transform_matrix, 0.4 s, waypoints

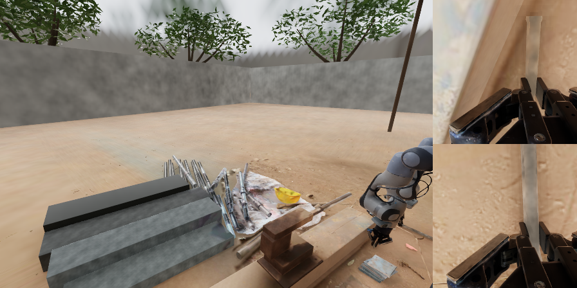R 338 -263 17, -34 -1 -94, -2 100 0, 18. L 358 119 14, 15 7 -99, -90 -41 -17, 14. Camera 6 1533 981, 81 -52 -28, -54 -84 0
right matrix: -0.939 -0.020 -0.343 0.338 -0.019 1.000 -0.005 -0.263 0.343 0.001 -0.939 0.017; gripper: 0.018
left matrix: 0.414 -0.897 0.154 0.358 -0.910 -0.408 0.069 0.119 0.001 -0.169 -0.986 0.014; gripper: 0.014

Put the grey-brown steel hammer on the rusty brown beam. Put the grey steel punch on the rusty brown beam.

right matrix: -0.939 -0.022 -0.343 0.338 -0.021 1.000 -0.006 -0.262 0.343 0.002 -0.939 0.018; gripper: 0.000
left matrix: 0.692 -0.713 0.111 0.314 -0.721 -0.678 0.142 0.123 -0.026 -0.178 -0.984 0.074; gripper: 0.000
